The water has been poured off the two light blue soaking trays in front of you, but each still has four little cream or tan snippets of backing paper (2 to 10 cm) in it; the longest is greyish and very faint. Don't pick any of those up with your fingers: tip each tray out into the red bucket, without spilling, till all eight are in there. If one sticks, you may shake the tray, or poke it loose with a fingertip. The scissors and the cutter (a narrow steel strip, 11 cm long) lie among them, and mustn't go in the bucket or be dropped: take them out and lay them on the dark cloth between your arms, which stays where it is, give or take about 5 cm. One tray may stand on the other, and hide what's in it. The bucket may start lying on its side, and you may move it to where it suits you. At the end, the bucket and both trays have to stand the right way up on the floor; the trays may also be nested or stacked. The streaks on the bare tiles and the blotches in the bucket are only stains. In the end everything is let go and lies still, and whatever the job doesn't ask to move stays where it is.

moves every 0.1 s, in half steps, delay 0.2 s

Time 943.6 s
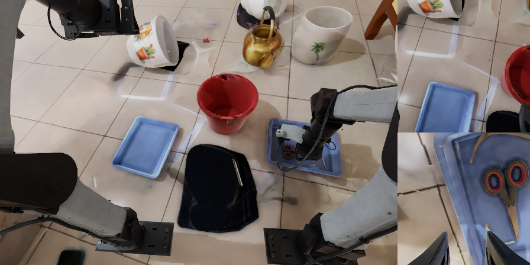C558 R573650314499600497545503589033 L446554355504576565600500494098

R558484555506462499500
R551490546506468499500
R543496539504474499500
R534492531504480499500
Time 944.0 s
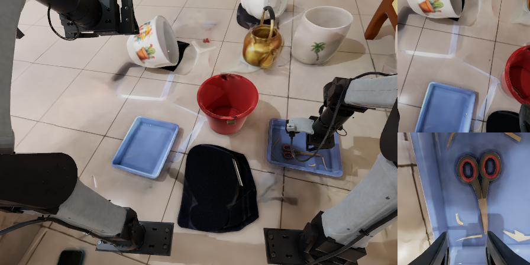C558 R582649321499600497528503596033 L446554355504576565600500494098

R527496526506486499500
R522500521506490497500
R522504521506492497500
R522504521506494497500
